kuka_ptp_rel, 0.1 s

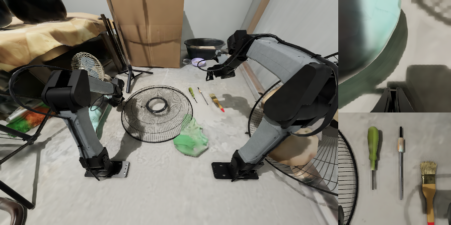R joints 3 105 105 -59 -5 -8, 456 -269 226, 51 11 -85, 22 -98 0, 98. L joints 5 120 74 -20 -32 -48, 444 435 14, 30 56 -77, 87 -49 -2, 6. Camera -69 -3 548, 62 2 -78, 1 -100 -1

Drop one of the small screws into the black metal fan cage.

R: PTP_REL {A1 -0.09, A2 -0.27, A3 -0.15, A4 0.20, A5 -0.25, A6 0.02}
R: GRIP(98.2)
L: PTP_REL {A1 -0.24, A2 -1.01, A3 0.57, A4 -1.77, A5 -0.01, A6 -0.17}
L: GRIP(1.8)
